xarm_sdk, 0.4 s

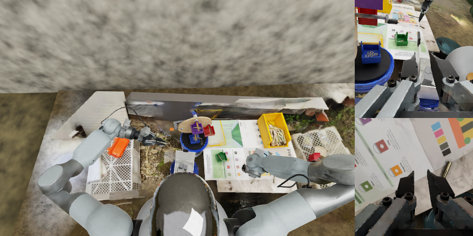R 271 -404 72, 4 -16 -99, -44 -89 13, 15. L 406 92 248, -20 -92 -33, -97 13 22, 16. Camera 59 8 1267, 44 1 -90, -1 -100 -2
right.set_servo_cartesian([270.6, -404.2, 72.1, 172.5, -6.3, -25.7])
right.set_gripper_position(138)
left.set_servo_cartesian([405.9, 92.0, 247.8, 146.9, -66.4, -67.0])
left.set_gripper_position(152)

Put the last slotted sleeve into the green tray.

right.set_servo_cartesian([249.1, -426.9, 58.7, 172.2, -7.6, -35.2])
left.set_servo_cartesian([397.5, 52.8, 237.6, 150.2, -64.5, -70.2])
left.set_gripper_position(157)
